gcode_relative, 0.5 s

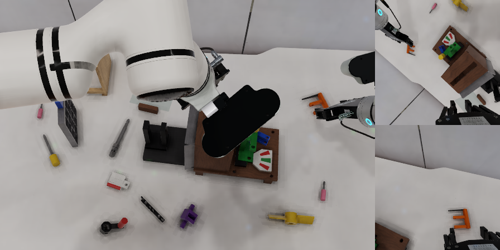R 514 -236 54, 50 13 -86, 33 -94 4, 53. L 442 34 231, 46 -15 -87, -53 75 -41, 23. Camera 94 51 776, 46 2 -89, 4 -100 0

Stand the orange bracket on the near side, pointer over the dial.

T1 G91 G1 X4.1 Y-0.1 Z-2.7 A-0.4 B-0.3 C-0.9 S53.1
T2 G91 G1 X-0.8 Y3.9 Z2.1 A-0.9 B0.4 C1.3 S22.5
